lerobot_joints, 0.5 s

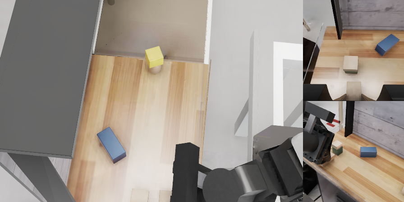R joints 24 84 18 24 18 16, 288 84 29, 77 1 -64, 1 -100 0, 24. Camera 318 249 831, 4 -40 -92, -99 -11 0
{"j1.pos": 24.0, "j2.pos": 84.3, "j3.pos": 18.2, "j4.pos": 24.0, "j5.pos": 17.9, "j6.pos": 15.7, "grip.pos": 33}

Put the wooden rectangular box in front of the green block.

{"j1.pos": 24.0, "j2.pos": 88.9, "j3.pos": 17.7, "j4.pos": 28.4, "j5.pos": 17.9, "j6.pos": 15.7, "grip.pos": 19}
